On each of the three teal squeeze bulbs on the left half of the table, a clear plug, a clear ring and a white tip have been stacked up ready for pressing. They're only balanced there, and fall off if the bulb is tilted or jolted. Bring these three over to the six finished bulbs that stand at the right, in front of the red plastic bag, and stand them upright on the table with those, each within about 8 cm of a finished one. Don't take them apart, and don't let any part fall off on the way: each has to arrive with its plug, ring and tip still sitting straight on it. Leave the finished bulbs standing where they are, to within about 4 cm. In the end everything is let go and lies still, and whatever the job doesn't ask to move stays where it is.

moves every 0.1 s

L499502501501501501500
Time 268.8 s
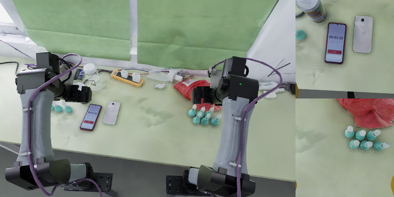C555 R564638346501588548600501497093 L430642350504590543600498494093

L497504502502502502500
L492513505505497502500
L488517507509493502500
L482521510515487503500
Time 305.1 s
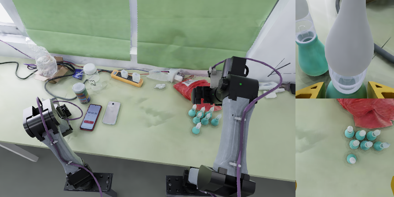C555 R564638346501588548600501497093 L370711378447541575582500558038

L500495500
L502486499
L504477498
L518470497500504500500
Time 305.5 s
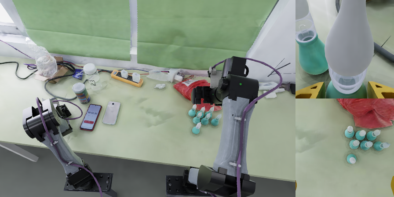C555 R564638346501588548600501497093 L371710377448543574582500558038

L530464497501507501500
L526470499502507501500
L534477504502510501500
L540484505502512501500
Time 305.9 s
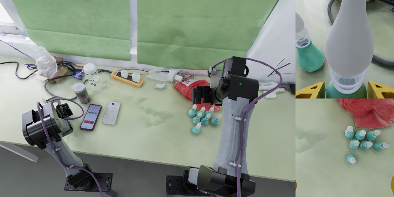C555 R564638346501588548600501497093 L376704376451542576584500554038

L545485503501513501500
L547481506503514502500
L547478507505515503500
L546480506505514503500
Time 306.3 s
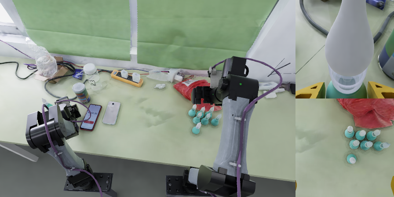C555 R564638346501588548600501497093 L393705375464546581591499541038

L548481506505515503500
L547478507506515503500
L545476508507514503500
L546476508507514503500
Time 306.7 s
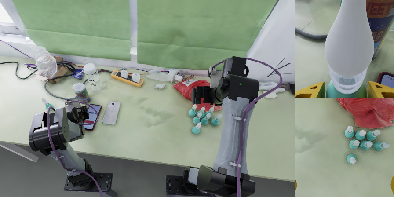C555 R564638346501588548600501497093 L407705376476546585596499528038

L547478507507514503500
L546480506506514503500
L546480505507514503500
L546479506507514502500
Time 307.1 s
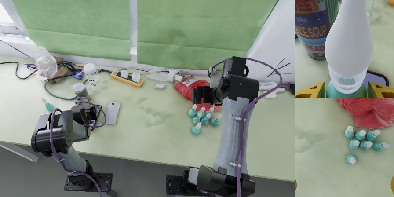C555 R564638346501588548600501497093 L420704376487547587599499516038

L545479505507514502500
L546478506508514502500
L546479505507513501500
L546481504507513501500
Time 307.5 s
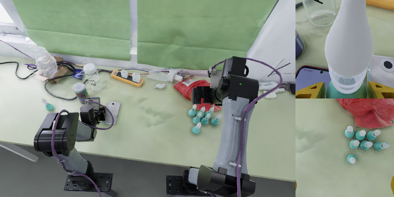C555 R564638346501588548600501497093 L436704377502546589600499499038

L545480504507513501500
L544481504507512500500
L543481505507511500500
L544481506507512500500
